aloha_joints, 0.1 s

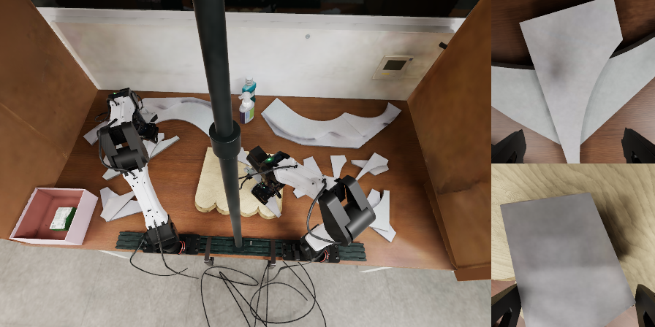R joints 40 87 53 -55 1 -7, 194 -90 66, 1 -1 -100, 74 -68 1, 72. L joints 22 133 115 -72 0 29, 417 426 65, 0 0 -100, -10 -99 0, 65. Camera -147 -30 916, 48 3 -87, 5 -100 -1
[0.386, 2.325, 2.014, -1.255, -0.005, 0.500, 0.68, 0.696, 1.517, 0.923, -0.958, 0.017, -0.120, 0.76]

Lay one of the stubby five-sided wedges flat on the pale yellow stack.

[0.402, 2.323, 1.994, -1.246, -0.009, 0.515, 0.69, 0.695, 1.506, 0.929, -0.965, 0.010, -0.119, 0.33]
